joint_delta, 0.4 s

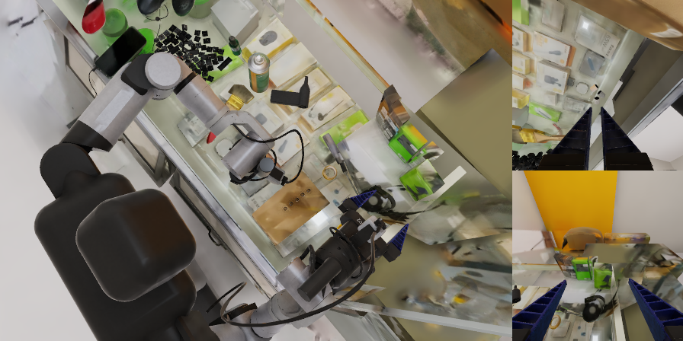R joints -25 -14 -10 -130 -16 71 -88, 538 -227 286, 96 13 -24, 13 -99 1, 103. L joints -87 42 -86 -98 83 77 72, 334 92 36, -1 6 -100, -87 -50 -2, 17. Camera 213 -160 1379, 11 16 -98, 83 -56 0

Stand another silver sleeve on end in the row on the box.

R500500500500500500500501 L483418487628548563561499
